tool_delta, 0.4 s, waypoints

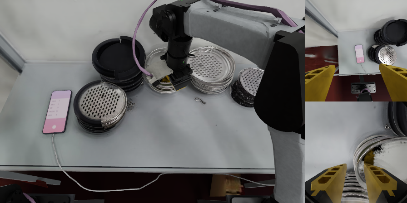R 71 463 337, 1 100 0, -46 1 89, 38. L -349 217 241, 1 88 47, 100 1 -4, 94. Camera 541, 1 87 49, 100 -1 0

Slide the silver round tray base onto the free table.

R497498493499500500501
